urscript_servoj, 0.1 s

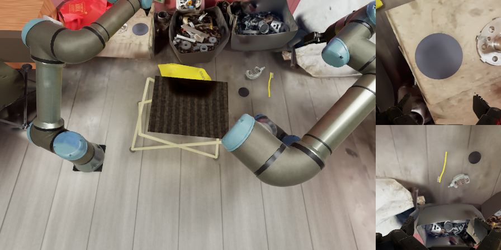R joints 45 -126 110 -96 -70 -40, 380 -534 433, 48 -1 -88, 1 100 0, 88. L joints 66 -49 56 -110 -90 -3, 807 258 209, 21 -7 -98, 34 94 0, 88. Camera -282 -15 1104, 40 -1 -92, 1 -100 2
servoj([0.7880, -2.2008, 1.9168, -1.6779, -1.2293, -0.6990]) # right
rq_move(0) # right
servoj([1.1569, -0.8514, 0.9750, -1.9202, -1.5648, -0.0561]) # left
rq_move(0) # left

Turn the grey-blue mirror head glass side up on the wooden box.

servoj([1.1549, -0.8127, 0.9674, -1.9469, -1.5656, -0.0517]) # left
